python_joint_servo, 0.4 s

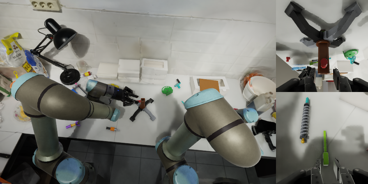R joints 27 -82 131 -137 -66 82, 397 -519 48, 35 22 -91, 57 -82 2, 29. L joints 66 -67 130 -194 -140 43, 454 -12 149, 8 -87 -49, 100 9 0, 38. Camera -96 -38 1053, 56 2 -83, 6 -100 2
right.servo_j([0.464, -1.423, 2.286, -2.393, -1.152, 1.423])
right.gripper.move(0.029)
left.servo_j([1.156, -1.171, 2.271, -3.382, -2.444, 0.745])
left.gripper.move(0.038)

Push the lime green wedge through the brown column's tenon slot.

right.servo_j([0.485, -1.373, 2.300, -2.464, -1.150, 1.445])
